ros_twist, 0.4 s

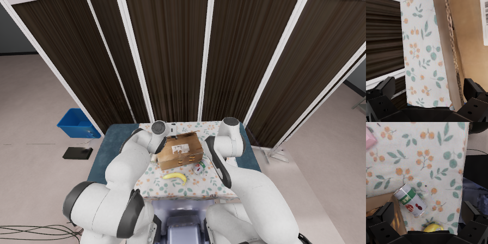R 323 -245 313, -1 0 -100, -100 -2 1, 85. L 525 103 304, 54 2 -84, -84 2 -54, 85. Camera -105 -25 1141, 66 0 -76, -2 -100 -2

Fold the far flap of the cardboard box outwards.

right_twist: {linear: {x: 0.000, y: 0.000, z: 0.000}, angular: {x: 0.00, y: 0.00, z: 0.00}}
right_gripper: {position: 0.085}
left_twist: {linear: {x: 0.132, y: -0.020, z: 0.035}, angular: {x: -0.01, y: 0.00, z: -0.48}}
left_gripper: {position: 0.085}
